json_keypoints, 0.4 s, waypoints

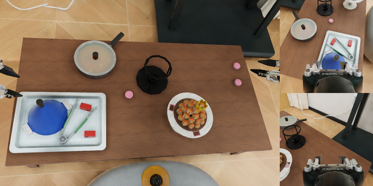R 531 -376 441, 61 45 -65, 63 -78 4, 51. L 464 400 440, 11 -48 -87, -97 -23 0, 60. Camera 158 198 1068, 39 -20 -90, -10 -98 18
{"right": {"points": [458.4, -430.2, 518.9, 509.3, -348.3, 439.3, 553.6, -403.2, 442.4]}, "left": {"points": [450.2, 457.7, 544.3, 424.9, 390.9, 439.9, 502.7, 408.9, 440.1]}}

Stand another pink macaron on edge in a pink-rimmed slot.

{"right": {"points": [459.8, -484.2, 507.8, 511.0, -402.1, 428.2, 555.4, -458.1, 431.3]}, "left": {"points": [451.0, 457.0, 544.7, 424.8, 390.9, 440.1, 502.5, 408.7, 439.8]}}
